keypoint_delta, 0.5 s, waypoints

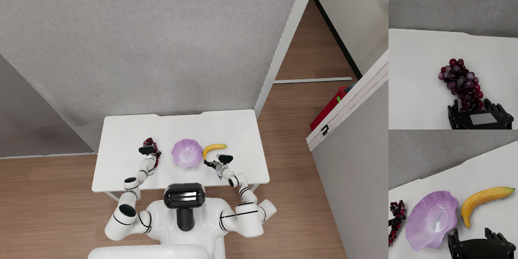R 87 1384 550, -37 70 61, 91 40 9, 63. L -306 1452 645, -7 76 64, 99 -4 15, 63. Camera 1468, -1 87 50, 100 1 0

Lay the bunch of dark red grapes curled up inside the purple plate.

R500500500 L500501500438502490561497508
